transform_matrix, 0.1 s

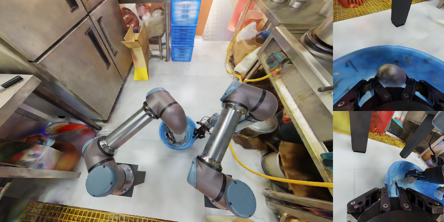R 380 -216 137, -51 57 -64, 38 82 43, 25. L 348 12 77, -40 21 -89, 47 88 0, 78. Camera 57 -10 1208, 49 8 -87, 10 -99 -4
right matrix: -0.773 0.379 -0.509 0.380 0.024 0.819 0.574 -0.216 0.634 0.432 -0.642 0.137; gripper: 0.025
left matrix: -0.787 0.472 -0.397 0.348 0.424 0.881 0.208 0.012 0.448 -0.004 -0.894 0.077; gripper: 0.078

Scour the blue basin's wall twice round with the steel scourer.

right matrix: -0.776 0.381 -0.502 0.383 0.029 0.818 0.575 -0.217 0.629 0.432 -0.646 0.137; gripper: 0.000
left matrix: -0.831 0.473 -0.292 0.368 0.447 0.881 0.153 0.001 0.330 -0.003 -0.944 0.071; gripper: 0.040
